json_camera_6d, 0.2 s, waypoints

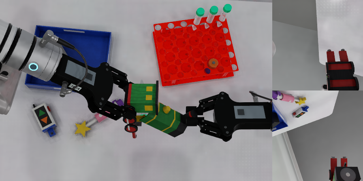R 100 46 620, -99 2 11, -5 81 -59, 16. L -13 16 592, 82 39 43, 7 -80 59, 48. Camera 932, 0 -27 -96
{"right": {"position": [0.100, 0.046, 0.620], "rotation": [0.094, 0.591, 0.801, -0.049, 0.806, -0.590], "gripper": 0.016}, "left": {"position": [-0.013, 0.016, 0.592], "rotation": [-0.575, 0.456, 0.679, 0.066, -0.801, 0.595], "gripper": 0.048}}

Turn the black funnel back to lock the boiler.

{"right": {"position": [0.095, 0.051, 0.624], "rotation": [-0.009, 0.587, 0.810, -0.048, 0.809, -0.587], "gripper": 0.000}, "left": {"position": [-0.013, 0.020, 0.597], "rotation": [-0.422, 0.527, 0.738, 0.070, -0.792, 0.606], "gripper": 0.004}}
